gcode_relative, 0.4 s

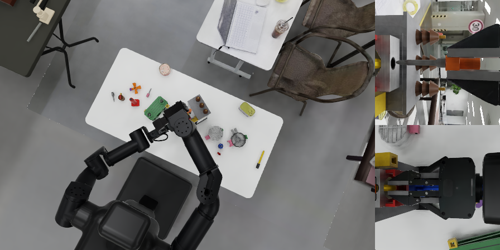R 558 16 296, 16 -10 -98, 54 84 1, 10. L 570 8 192, 84 -54 1, -54 -84 0, 10. Camera 423 -72 1383, 9 4 -100, 45 -89 0

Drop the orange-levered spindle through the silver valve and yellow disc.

T1 G91 G1 X0.1 Y0.2 Z-4.6 A0.0 B-0.1 C0.0 S0.0
T2 G91 G1 X0.0 Y0.0 Z0.0 A0.0 B0.0 C0.0 S0.0
